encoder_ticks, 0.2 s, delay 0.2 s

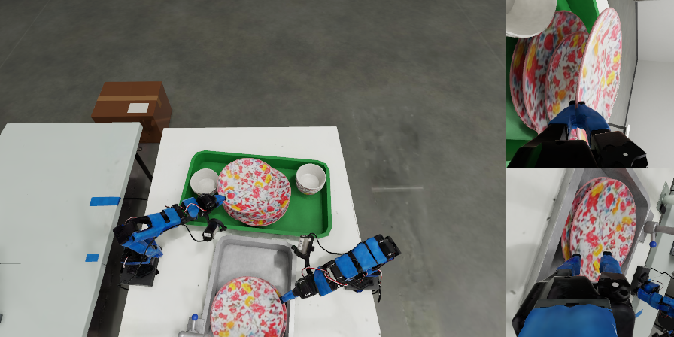R joints -22 -46 59 34 2, -94 -120 111, -29 63 -72, -29 66 69, 29. L joints -40 -11 47 -12 3, 187 91 127, 58 -71 -40, 26 -30 92, 2. Camera -199 -33 934, 53 4 -85, 5 -100 -1
1793,1522,2722,2432,2072,29,1590,1928,2583,1910,2081,2

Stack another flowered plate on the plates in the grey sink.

1792,1505,2746,2446,2072,30,1590,1928,2583,1908,2081,0
